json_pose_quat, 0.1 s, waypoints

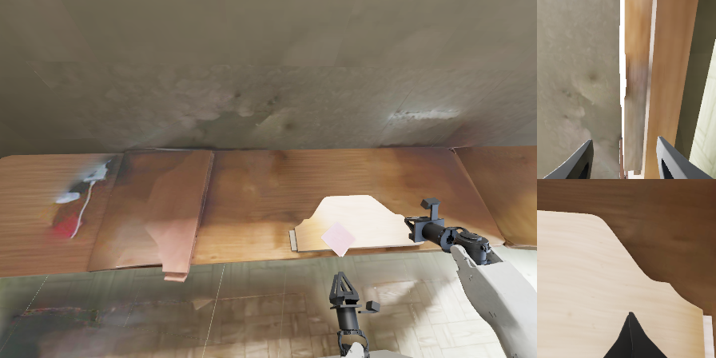R 599 -210 105, 65 5 -75, 8 -100 0, 0. L 445 55 34, 100 -6 -5, -5 0 -100, 48. Base. Camera 372 347 794, 52 -10 -85, -8 -99 6
{"right": {"position": [0.599, -0.210, 0.105], "rotation": [0.015, -0.936, -0.038, -0.351], "gripper": 0.000}, "left": {"position": [0.445, 0.055, 0.034], "rotation": [0.469, -0.498, 0.529, -0.503], "gripper": 0.048}, "base": [0.000, 0.000, 0.000]}

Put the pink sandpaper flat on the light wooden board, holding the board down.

{"done": true}
